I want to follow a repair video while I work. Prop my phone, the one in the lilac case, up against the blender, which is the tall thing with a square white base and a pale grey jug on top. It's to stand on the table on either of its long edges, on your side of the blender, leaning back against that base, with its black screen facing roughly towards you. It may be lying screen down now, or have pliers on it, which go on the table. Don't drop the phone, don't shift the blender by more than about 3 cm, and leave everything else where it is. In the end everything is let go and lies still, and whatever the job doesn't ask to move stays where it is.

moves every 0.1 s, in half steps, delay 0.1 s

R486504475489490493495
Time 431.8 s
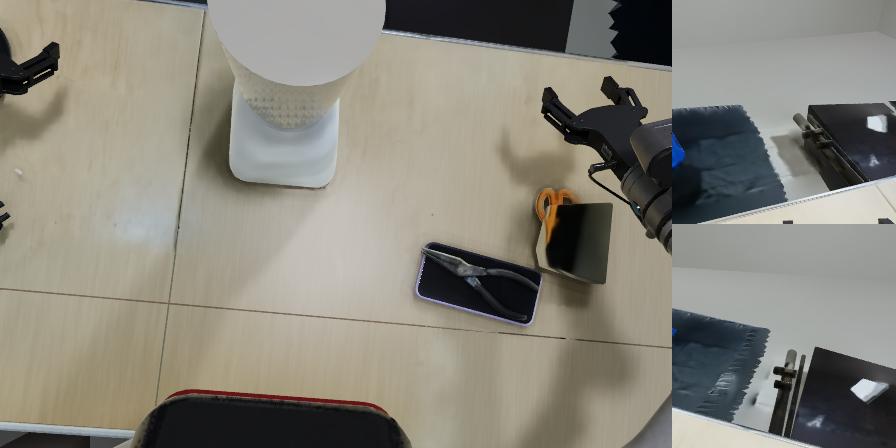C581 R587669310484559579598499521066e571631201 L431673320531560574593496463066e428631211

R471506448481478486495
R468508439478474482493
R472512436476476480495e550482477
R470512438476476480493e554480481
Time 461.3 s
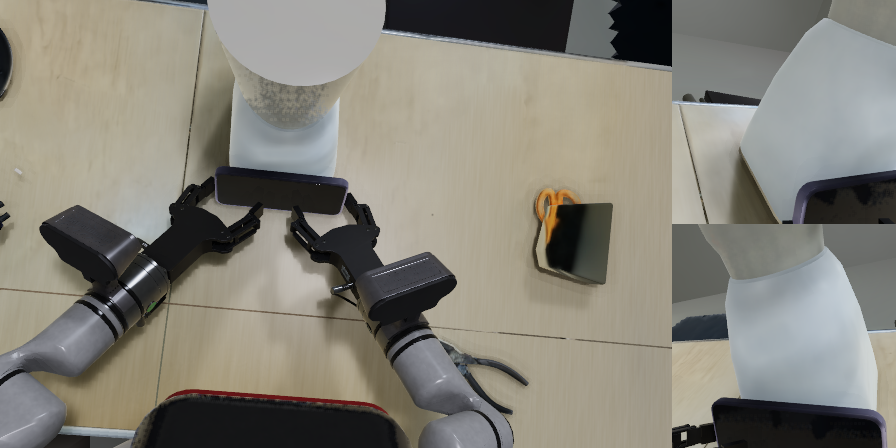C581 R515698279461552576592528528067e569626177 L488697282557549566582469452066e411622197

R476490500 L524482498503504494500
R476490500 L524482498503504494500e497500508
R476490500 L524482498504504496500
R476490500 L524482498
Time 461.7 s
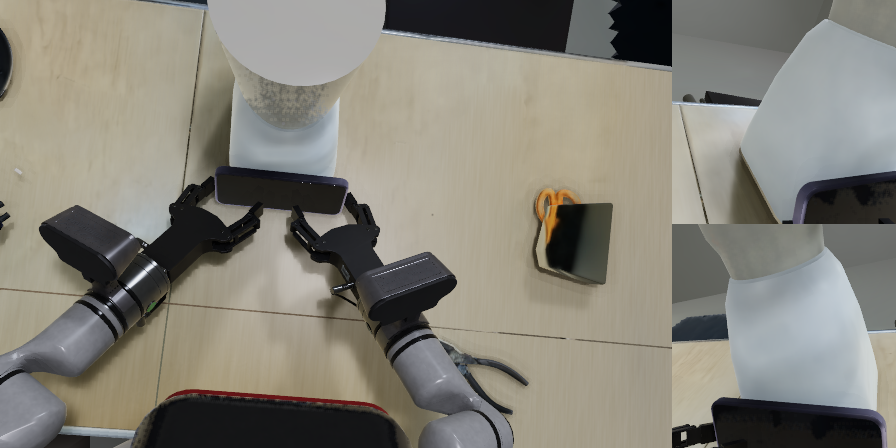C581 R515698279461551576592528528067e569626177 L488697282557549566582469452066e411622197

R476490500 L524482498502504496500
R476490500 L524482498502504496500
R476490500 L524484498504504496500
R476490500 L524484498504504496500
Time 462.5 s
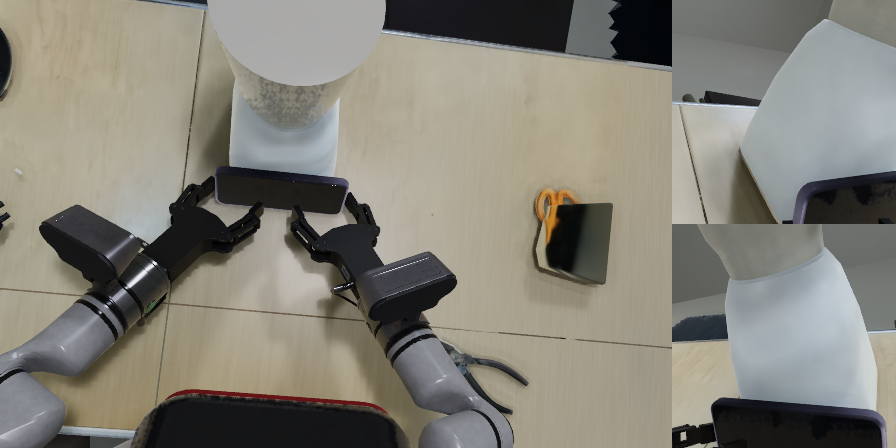C581 R515698280461551576592528528067e569626177 L488697282557549566582469452066e411622197

R476498504 L524490496
R500500500500500500500 L500500500500500500500
R500500500 L500500500
L504498500
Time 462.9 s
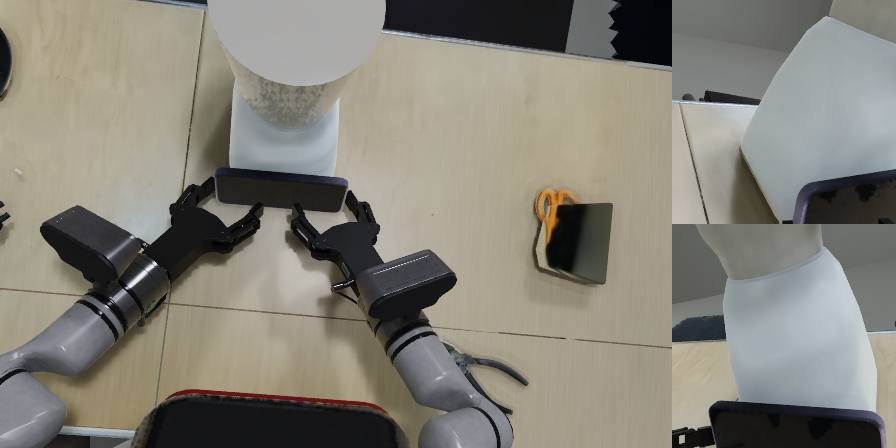C581 R515699280461551577592528528067e570626178 L488697282557549566582469452066e411623198

L504496500
R502500502 L500496500
R506500501 L496496500
R512498499 L490494501
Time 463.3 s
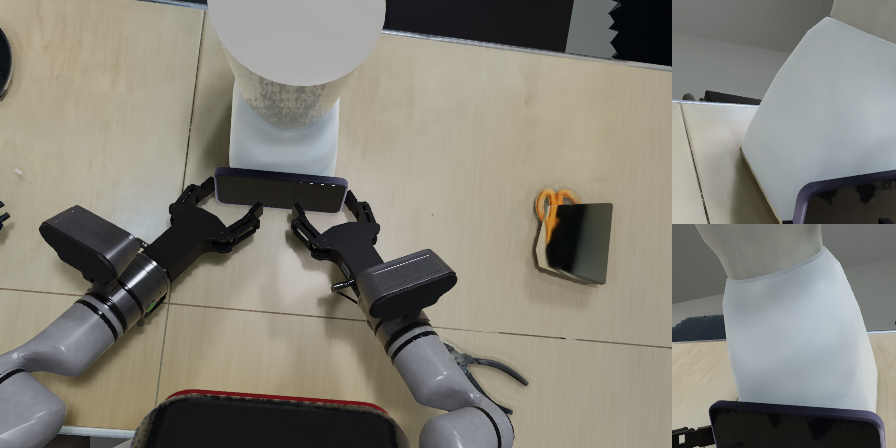C581 R515699280461551576592528529066e570626178 L488697282558549566582468452066e410622198

R518496498 L482494502
R524486500 L478486502
R526476500 L476476502
R533462491 L469462493
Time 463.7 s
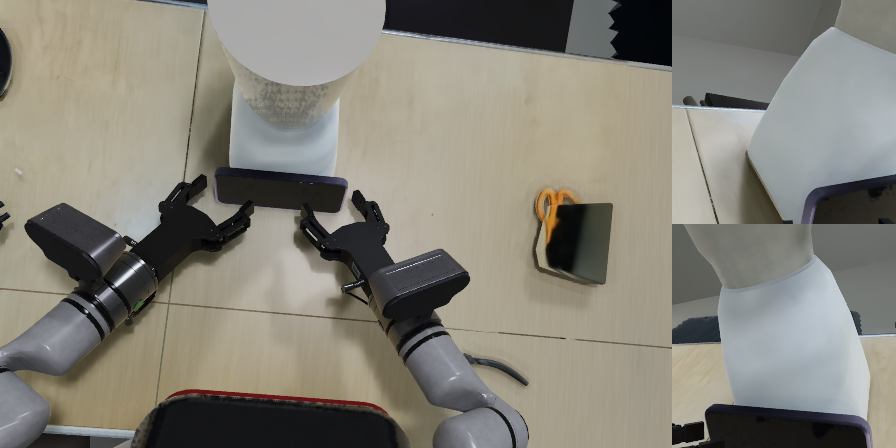C581 R518696280460551576591528529066e574624177 L485695282558548566581468451066e407620198

R538454478 L460454484
R539446460 L457444466
R535440447 L457438452
R523466464 L471468467
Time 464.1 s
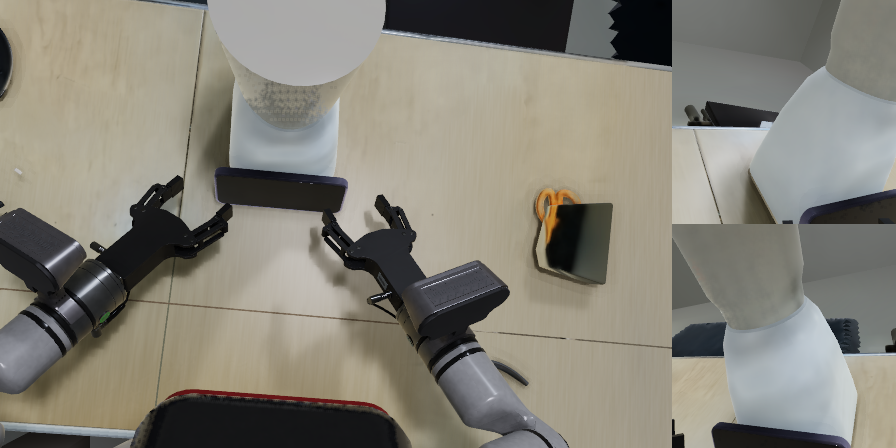C581 R524685275460550577591528529066e578619170 L479683278559547566581468451066e400613193

R511496485 L485498487
R504504496 L498502498
hold
hold
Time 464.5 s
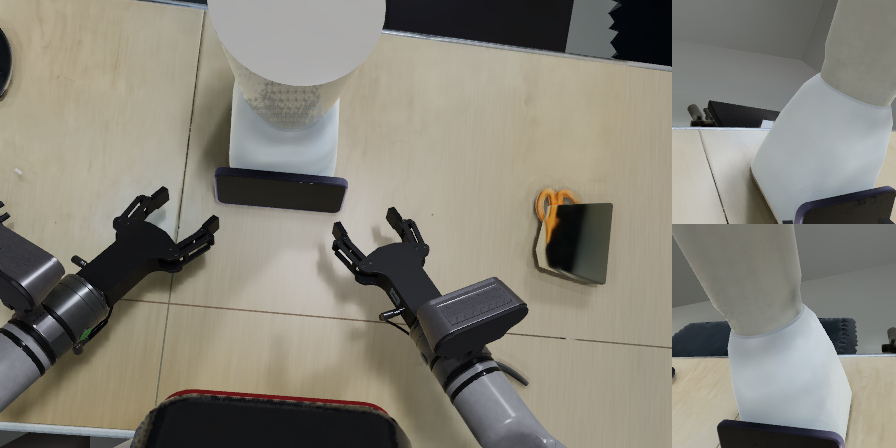C581 R526682272460551576592528529066e579615165 L476681275558548566581468451066e398609189

hold
hold
hold
hold
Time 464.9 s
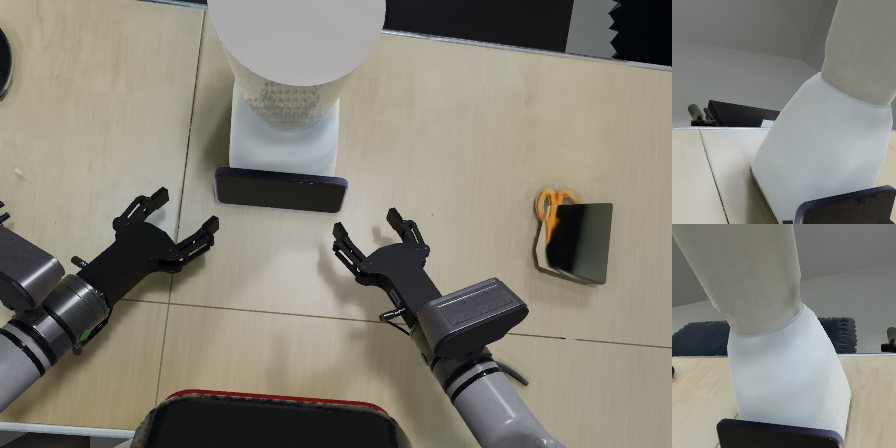C581 R526682272461551576592528529066e579615165 L476681275558548566581468451066e398609189

hold
hold
hold
hold
